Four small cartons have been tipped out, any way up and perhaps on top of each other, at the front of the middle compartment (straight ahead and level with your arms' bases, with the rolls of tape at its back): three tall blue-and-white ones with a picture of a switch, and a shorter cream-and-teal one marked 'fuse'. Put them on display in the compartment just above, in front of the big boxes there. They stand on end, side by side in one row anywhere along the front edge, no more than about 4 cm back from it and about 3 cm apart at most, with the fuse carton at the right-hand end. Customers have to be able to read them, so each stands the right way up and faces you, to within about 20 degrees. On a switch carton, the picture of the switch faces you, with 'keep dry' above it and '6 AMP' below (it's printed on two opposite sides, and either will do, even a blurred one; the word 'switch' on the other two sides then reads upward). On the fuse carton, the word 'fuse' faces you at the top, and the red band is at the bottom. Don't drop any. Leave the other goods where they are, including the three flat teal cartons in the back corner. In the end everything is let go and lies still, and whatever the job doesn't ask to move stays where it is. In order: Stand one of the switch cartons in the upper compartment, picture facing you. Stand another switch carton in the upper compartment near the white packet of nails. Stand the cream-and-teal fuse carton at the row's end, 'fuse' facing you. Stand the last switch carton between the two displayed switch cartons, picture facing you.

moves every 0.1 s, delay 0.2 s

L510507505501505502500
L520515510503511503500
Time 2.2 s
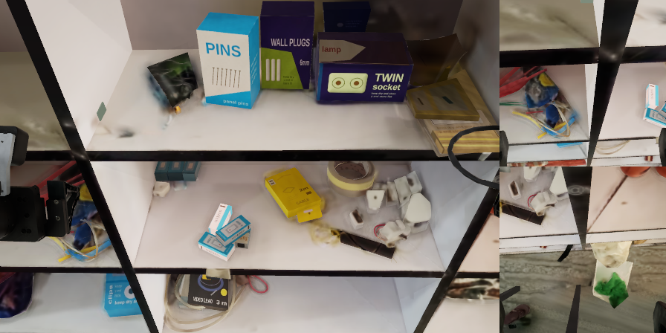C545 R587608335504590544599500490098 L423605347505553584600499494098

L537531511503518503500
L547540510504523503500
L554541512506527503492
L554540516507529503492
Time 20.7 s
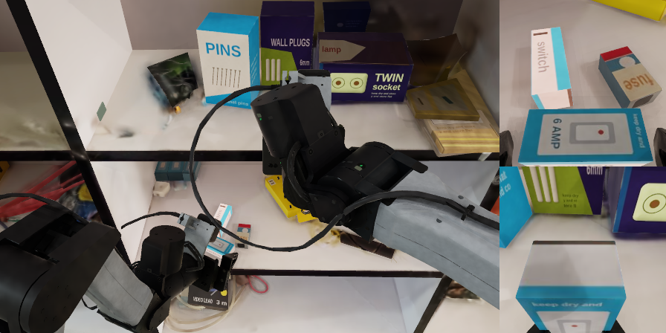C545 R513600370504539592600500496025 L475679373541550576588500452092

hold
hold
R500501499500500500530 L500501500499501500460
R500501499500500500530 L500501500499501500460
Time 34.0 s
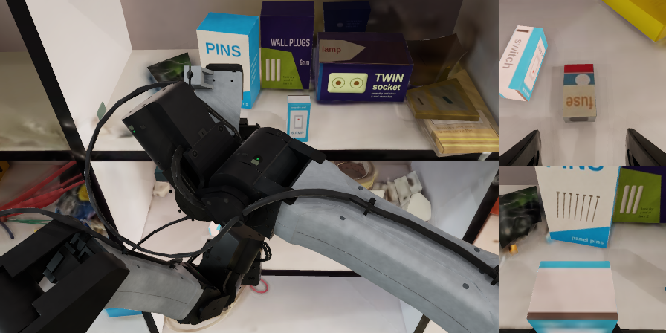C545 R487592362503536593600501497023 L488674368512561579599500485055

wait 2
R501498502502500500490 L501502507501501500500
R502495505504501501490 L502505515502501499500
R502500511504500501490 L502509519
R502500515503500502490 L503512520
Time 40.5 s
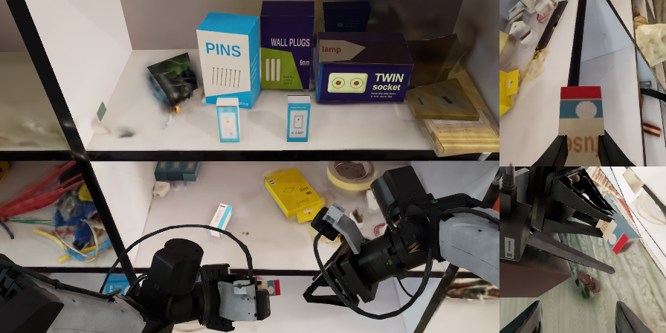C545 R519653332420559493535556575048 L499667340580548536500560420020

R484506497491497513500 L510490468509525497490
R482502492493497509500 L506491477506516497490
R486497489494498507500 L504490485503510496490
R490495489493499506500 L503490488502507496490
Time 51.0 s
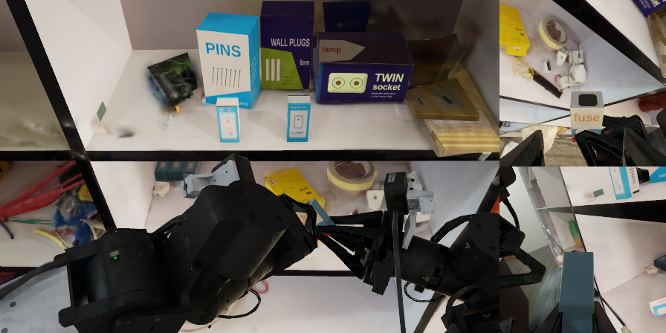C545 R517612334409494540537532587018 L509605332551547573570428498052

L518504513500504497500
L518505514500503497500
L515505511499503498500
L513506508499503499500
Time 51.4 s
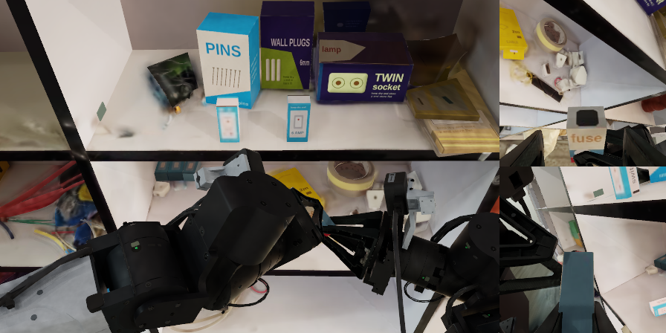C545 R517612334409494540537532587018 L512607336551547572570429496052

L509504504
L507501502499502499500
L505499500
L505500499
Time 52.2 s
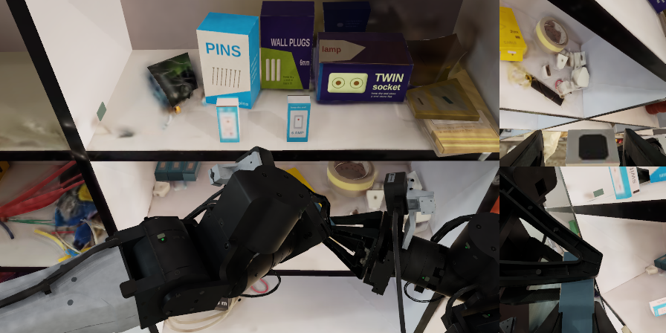C545 R517612334409494540537532587018 L515610340550548572571430497052

L504497498
L503497499
L502496499
L502496500
L501495500
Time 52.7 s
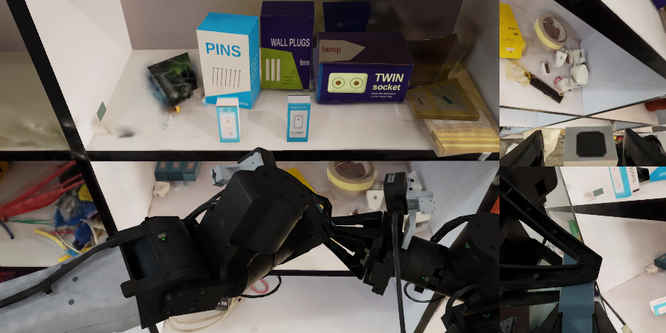C545 R517613334409494540537532587018 L515611339552548571571430496052

L500497500
L500499500
hold
hold
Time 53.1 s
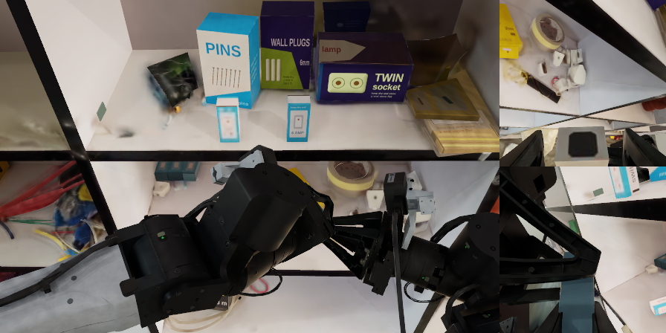C545 R517613334409494540537532587018 L516610339552548571570429496052

L500500500500500499460
L500500500500500500460
L500500500500500500467
L500500500500500499481
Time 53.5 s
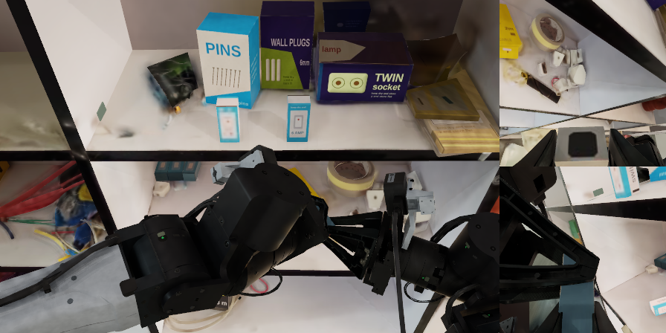C545 R517613335409494540537532587018 L516610340552548571570429496020

L500500500500500499482
L500500500500500500482
R500500500500500500519
R500500500500500500519
R500500500500500500516
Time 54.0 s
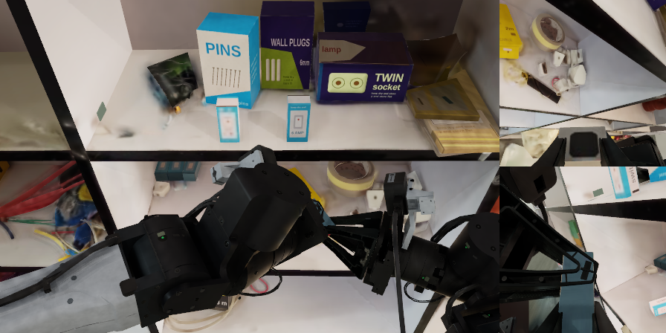C545 R517613335409494540537532587020 L516610340552548571570429496020

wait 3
R503499498500499500500
R505499496500498500500
R510499492500497500500 L498501500501500501490
R514501489500496500500 L496502501501499503490
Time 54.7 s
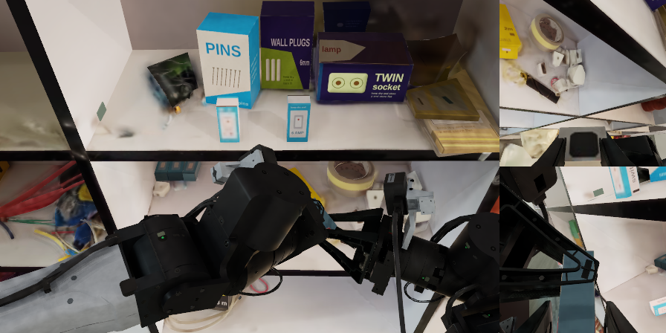C545 R517612334408494539536532588035 L516610340552547571570429496020

R523502487 L494499508506497511490
R529502484 L492495514510494518490
R525500488501499500500 L495484523517491529490
R516497491502500500500 L497475528522489538490
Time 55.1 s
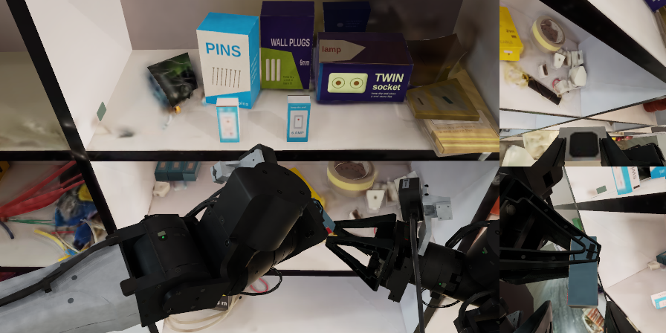C545 R524614331408495539535534587035 L515609341549547573574432495020

R507496494 L500467528524488542490
R503497496 L500464524525487544490
R505499495 L501463523524487543490
R508500495 L504462523523486542490
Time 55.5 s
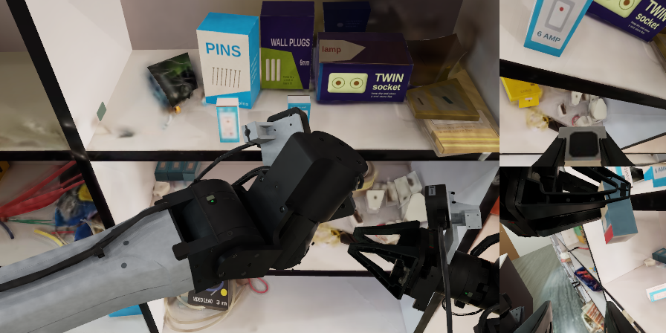C545 R528613328408494538534532588035 L520598351528541587591459491020

R509500496 L504471522519488535490
R508499497 L504479519515491530490
R506499499501501499500 L500495514508495520490
R504499500 L500502512503497511490
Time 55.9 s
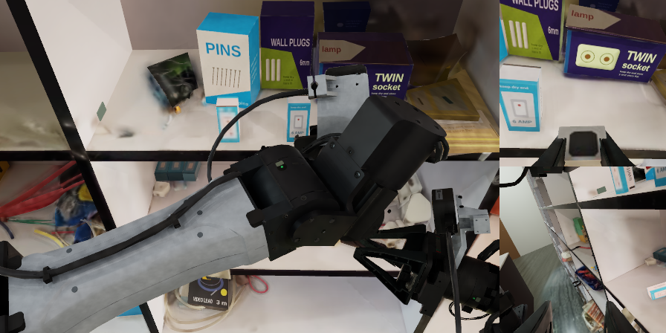C545 R530613327408494539535533588035 L525588358508527596599490494020

R503499500 L499503506501498505490
R503500501 L498503505501498503490
R503500502 L498502503501498503490
R502500502 L499502503501498502490
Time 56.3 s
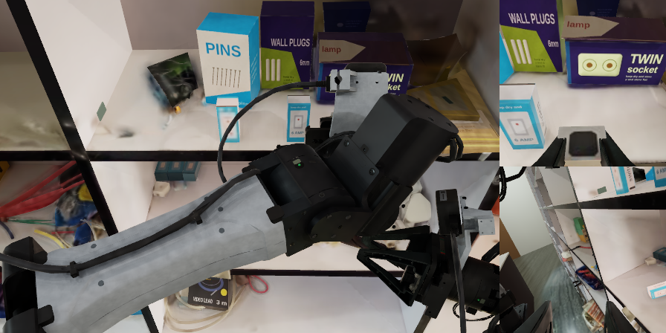C545 R530613327408494539535533588035 L525588360506526596600497495020

R502500502 L498503503500498503490
L498503502500498503490
L499503502500498503490
L498502501
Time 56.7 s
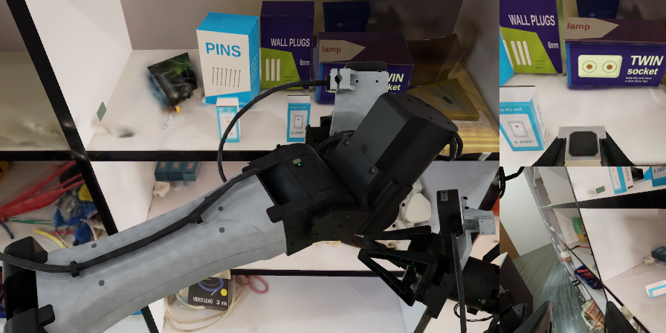C545 R531613327408495539536532588035 L525588360506525597600497495020

L498501501
L498500500
hold
hold
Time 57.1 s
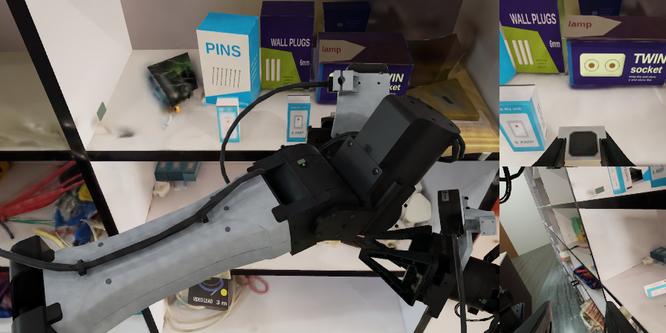C545 R531613327408495539536532588035 L525589360504525597600499496020

hold
hold
hold
hold
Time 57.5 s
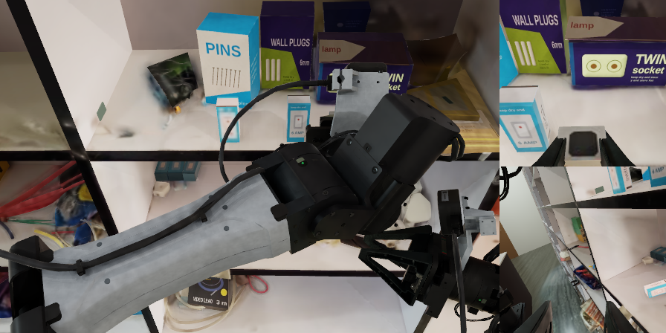C545 R531613327408495539536532588035 L525588360503525597600500497020

L503502507501501498490
L504503515502502497490
L504509521502502498490
L505516523
L506516518500503500490
L508515514
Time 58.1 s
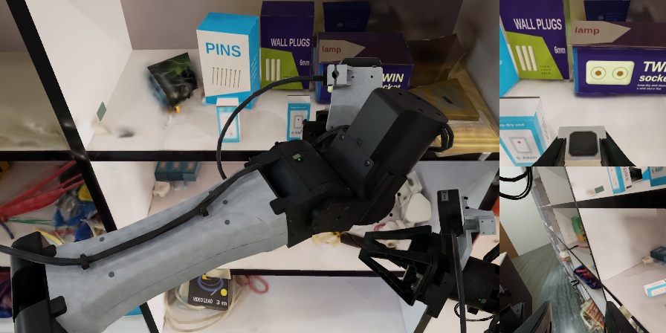C545 R531613327408495539536532588035 L524589365502524597600499498020

L507513509499503500490
L506511506
L505510503
L505508502
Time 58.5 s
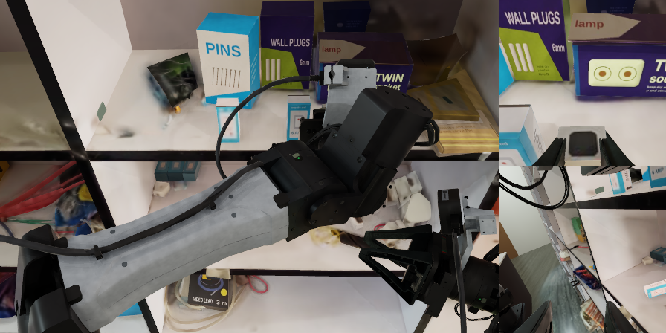C545 R531613327408495539536532588035 L524592370502524597600500498020

L505507501
L505506501
L505506501
L505506500
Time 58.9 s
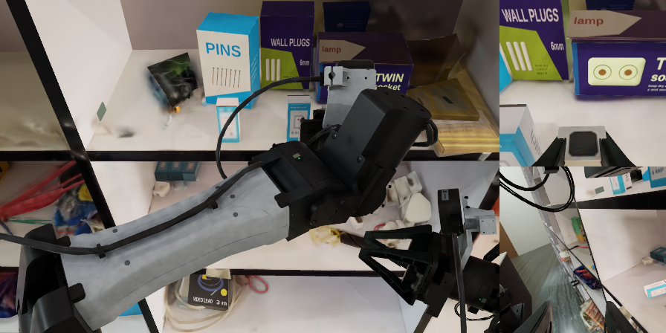C545 R531613327408495539536532588035 L524593370502524597600500498020

L504505500
L502504500
hold
hold
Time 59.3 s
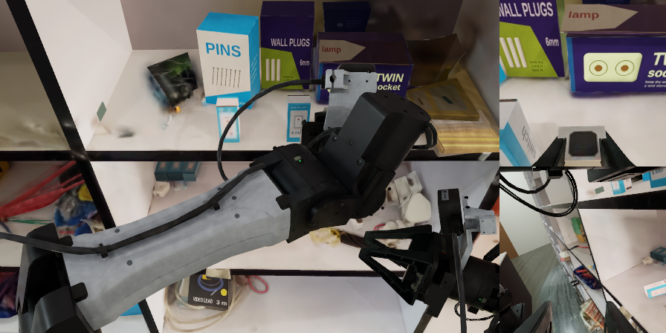C545 R531613327408495539536532588035 L525594370504524597600500496020

hold
L499498500
hold
L499498500
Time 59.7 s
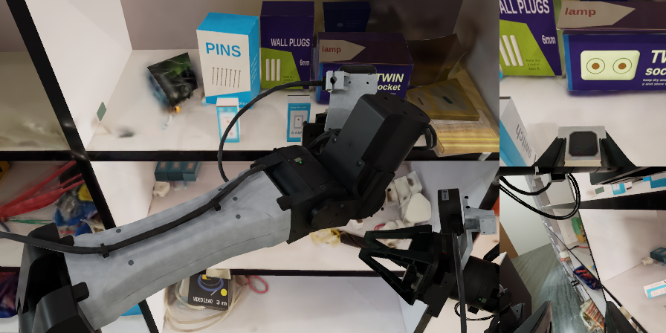C545 R531613327408495539536532588035 L525595370504525597600500496020

hold
L499498499
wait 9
L499499500500499500524
L499498500500499500524
L499498500500499500519
L500498500
hold
hold
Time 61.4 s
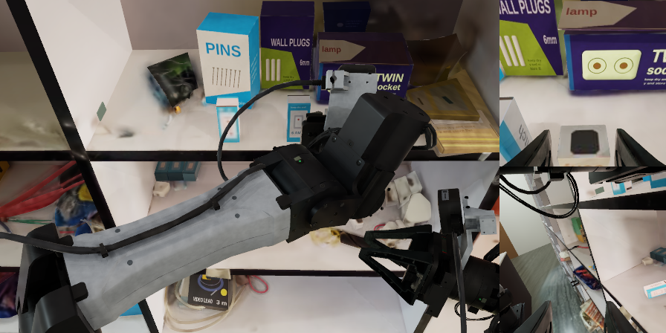C545 R531613327408495539536532588035 L525594370504525597600500496042

L498499495500499499500
L495499491500498499500
R496509506501499498500 L494498486
R492519513503499495500 L494496482
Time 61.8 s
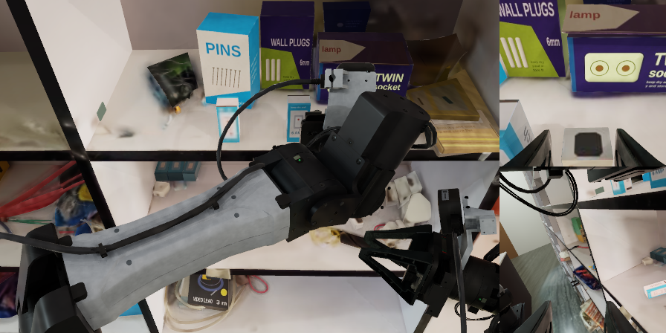C545 R531613327408495539536532588035 L524594370502525597600500498042

R483538523502497490500 L494493476
R476552529501495486500 L491490472
R473563532499495484500 L489489474499500500500
R473567532498495482500 L487489478499501500500
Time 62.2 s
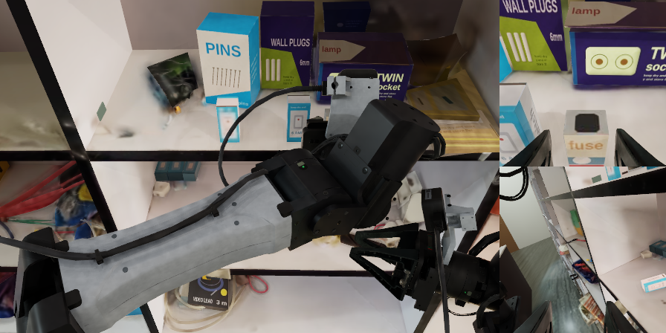C545 R527622333406501535534531589035 L524593365502525597600500498042

R473569531497494480510 L485490484
R472567531496493478510 L483490488499502500500
R471565531497491476522 L480491491499503500500
R471564530496490475517 L480492493499503500500
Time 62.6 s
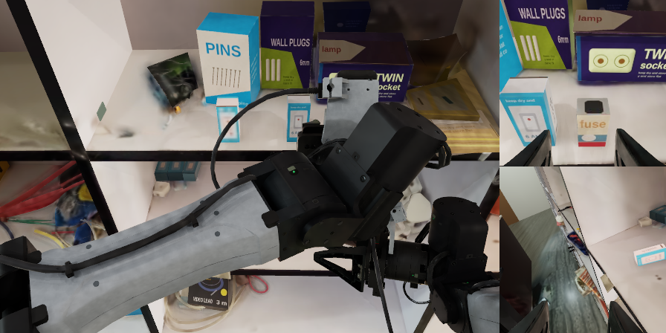C545 R518641346406519528533530590045 L521589360503525597600499497042

R470562531498489474526 L482492494499504499500
R470560531498489473517 L484492495499505499500
R469554535501491473527 L485495495499505500500
R468550539504493473519 L487495495500505500500
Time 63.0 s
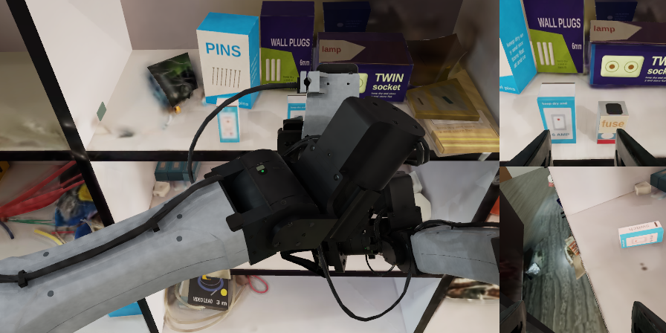C545 R507656361410539519529522593078 L516586357505525597600497495042

R467543543507498477510 L490495495500506500500
R466538547509502480500 L492496496500506501500
R469532538507504485500 L495497497500505501500
R471526530506505490500 L496498498500505501500
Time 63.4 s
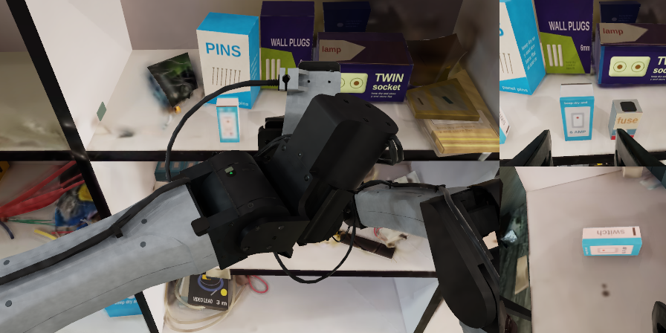C545 R494666378419555520528506596097 L512584356508525597600498492042

R480522514502503493500 L497500498500505501500
R485520504499501496500 L497501499500504501500
R492516499498500498500 L498500499500503500500
R496514497497500498500
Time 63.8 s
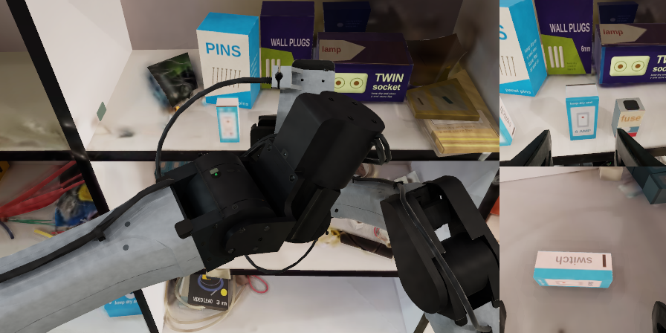C545 R486670387424559526531497595097 L511584355510525596599500490042

R497512496497500498500
R497512496497500499500
R497512495497500499500
R497513494497500498500
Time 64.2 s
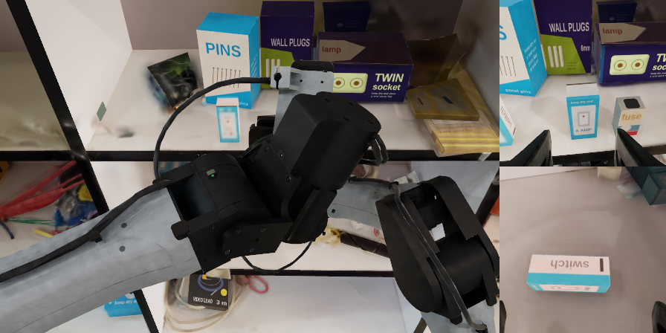C545 R486670387424559527531497595097 L511584355511525596599500489042

R497512495497499498500
R498509495
R499505497
hold
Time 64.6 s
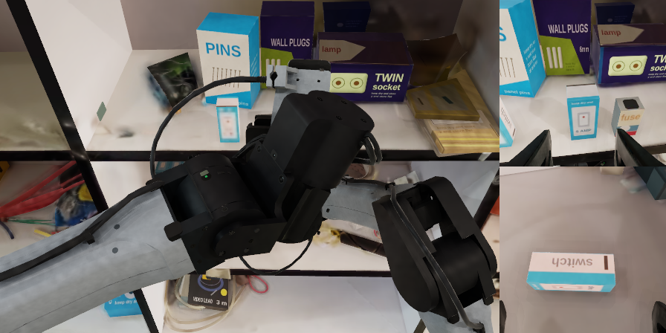C545 R485673386424560525530498595097 L511583355512525596599499488042

hold
hold
hold
hold
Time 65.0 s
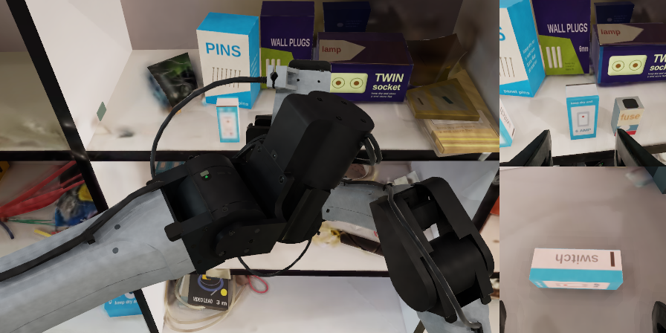C545 R485674386425561525530499595097 L511584355512525596599499488042

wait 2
R498497501500502501500
R495496501501504502500
R490500502501503502500
R486505503
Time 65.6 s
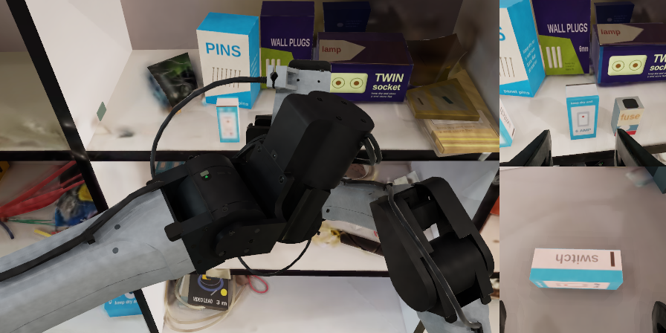C545 R485674386425561525531500595097 L511584355512525596599499488042

R485510503
R485513506
R487511507
R488506507
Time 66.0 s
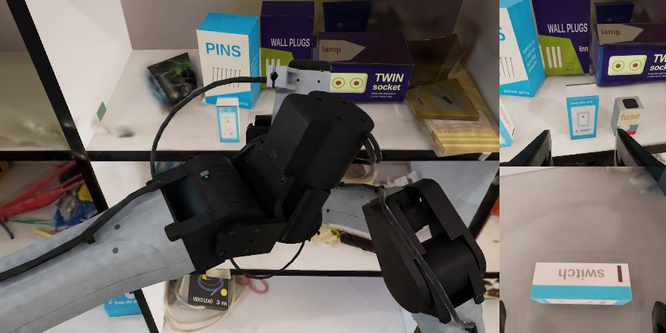C545 R481676386425561525531500595097 L511584355512525596599499488042

R491502506501501501500
R493500505
R495500504
R498501502
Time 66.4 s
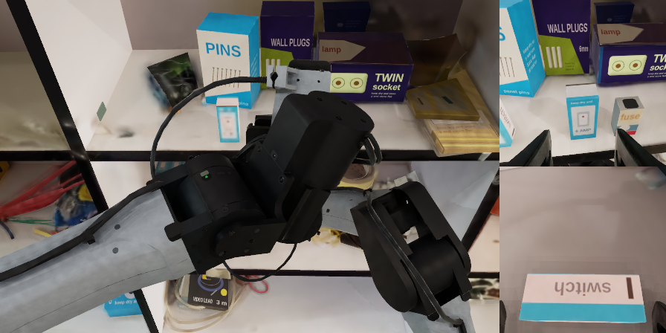C545 R478678388425561525532499595097 L511584355512525596599499488042

R498502501
R498502501
R498503501
R499502501
hold
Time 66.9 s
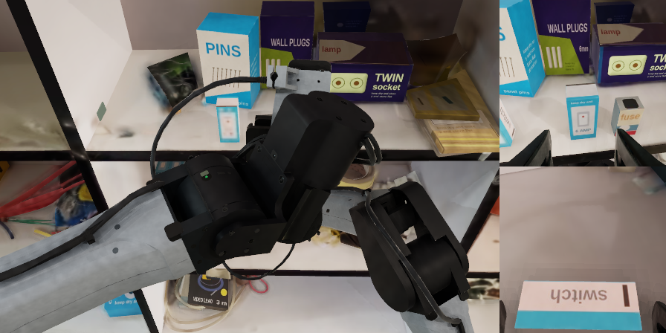C545 R478678388425561526532500595097 L511584355512525596599499488042

R499498502
R499498501
hold
hold
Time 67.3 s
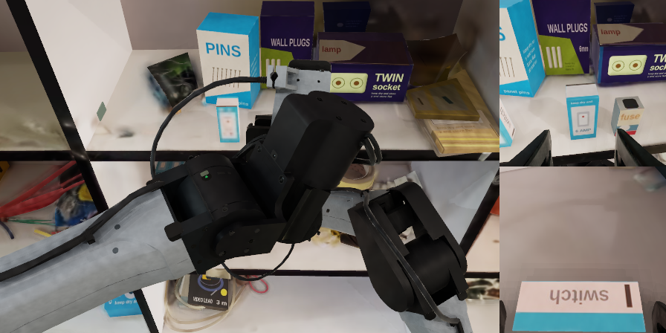C545 R477679388425561526532500595097 L511584355512525596599499488042

hold
hold
hold
R501500500500500500460
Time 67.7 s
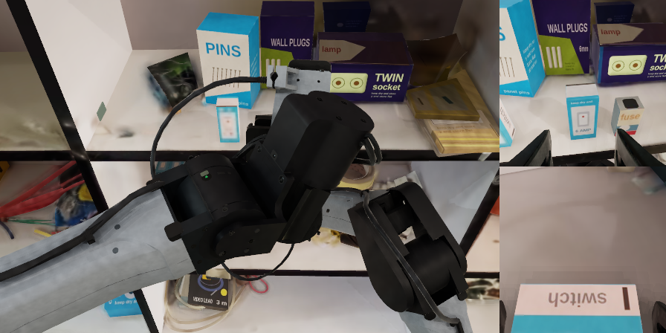C545 R477678388424560526532500595097 L511584355512525596599499488042

R501500500500500500460
R501500500500500500460
R501501499500500500460
R501501499500500500460
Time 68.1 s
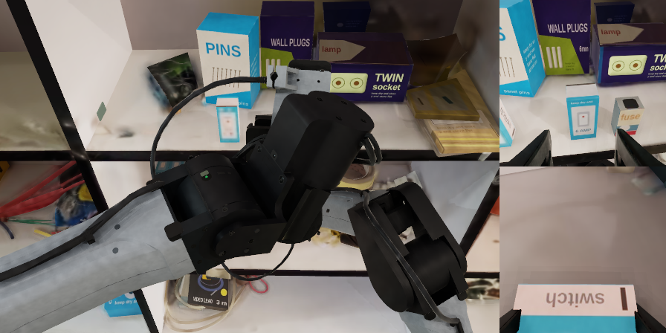C545 R477678388424560526533499595062 L511584355512525596599499488042

R501501499500500500460
R501501499500500500460
R503500494498500499490
R505500490495500498490
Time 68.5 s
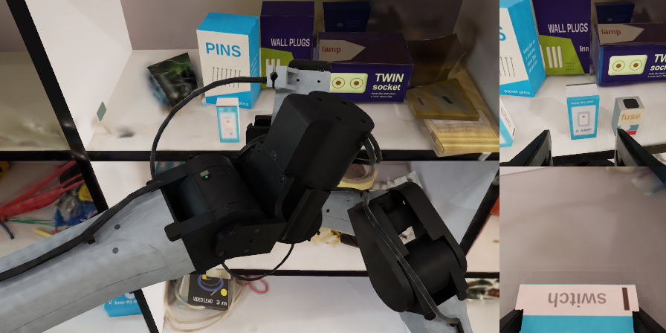C545 R477678388424560526533499595062 L511584355512525596599499488042

R505495488495500498490 L504504498500511505500
R505491487496500498490 L508508496500522510500
R504485482495500498490 L503515492501532515500
R503481479495499499490 L500511488504539515500
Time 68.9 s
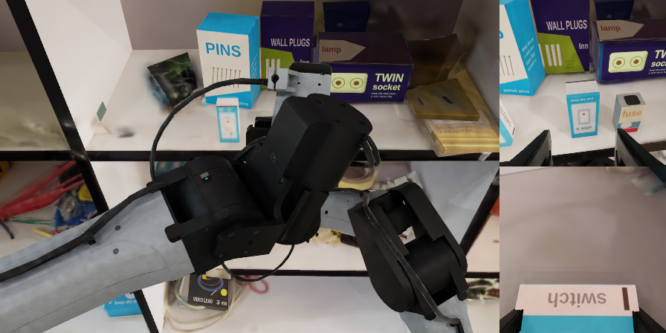C545 R477678388424560527533499595062 L510586355514527595599503485042

R502477475493498500490 L495513485507542516500
R501474473493498502490 L496515483510543516500
R502471468490496504490 L498520480513544516500
R502470464488495506490 L500525478514544517500
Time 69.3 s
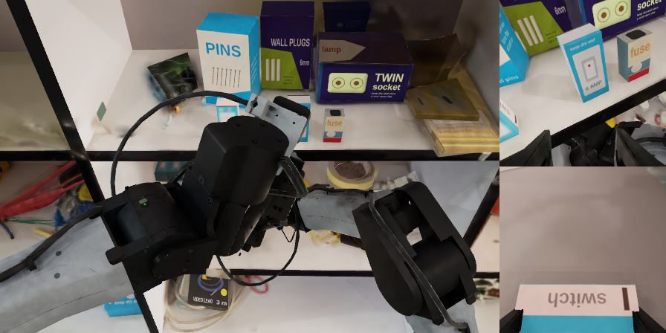C545 R479678383426563523532504595062 L503597354535533588588522457042

R503469459485494508490 L500527476517544516500
R504469455482493510490 L501526475519545515500
R506469452480493511490 L500528474521545514500
R508469451479493511490 L499528473523545514500
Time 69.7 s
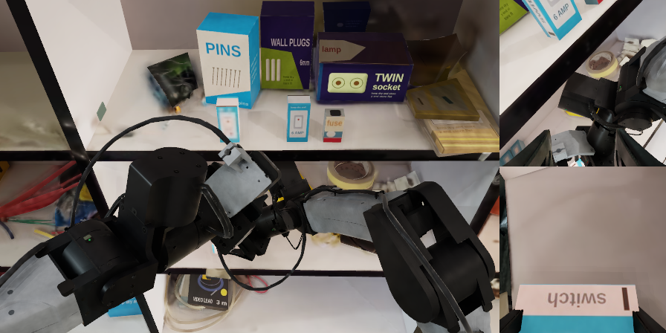C545 R480674371423563512529518594062 L494614349557539572557544431042

R509468450478493511490 L497530470525546512507
R509467450479493511490 L494532468526546511507
R509467451480494511490 L491533465526546507507
R510468452481494511490 L489533462526546505500
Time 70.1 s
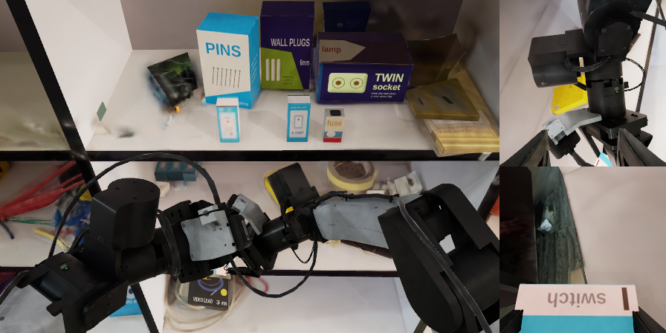C545 R482671357418558496522538590062 L487631344572543554522561424048

R509468454482495510490 L488530464525541500500
R509468456483495510490 L487528466524537497500
R508470460484496509490 L497528477517529495500
R508472462486496508490 L506527487512521495500
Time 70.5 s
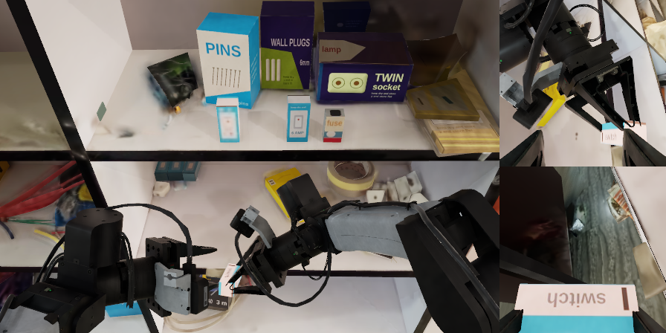C545 R485667345416552485517553583062 L479645338582542539496572430052

R506476472490497507490 L514518491506515496500
R505480480493497505490 L514510493501510496500
R503481489496498505490 L513498494502508496500
R502483492497498504490 L510495494501506496500
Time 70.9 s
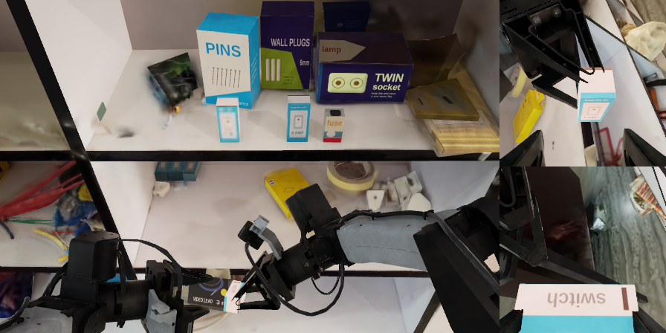C545 R487664336414546478514563577062 L477658335587541528485575435052

R502483493498498504490 L508494494501505496500
R502483493498499504490 L507495494500505496500
R502483493498499504490 L507495494500505496500
R502483494498498504490 L507496493499505496500
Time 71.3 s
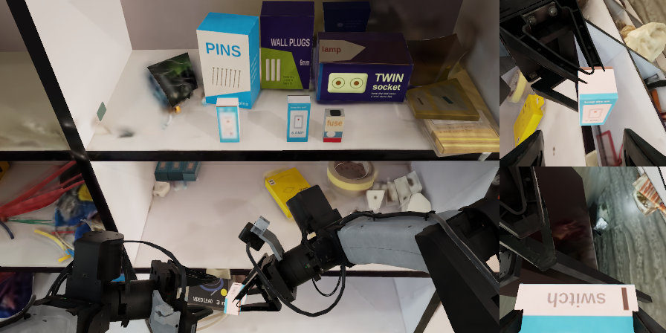C545 R487664336414546477514564576062 L478658335587541527485576436052

R501484496499498504490 L506497494499504496500
R500490497 L504498495498503497500
R500495499 L502499497
R499497501 L501499498
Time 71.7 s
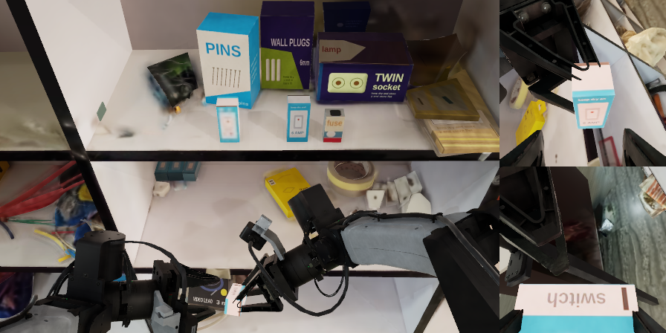C545 R487661334413542475511566575062 L480657334589538525485576437052

R499498502
R499498503
R499498503
R500499502
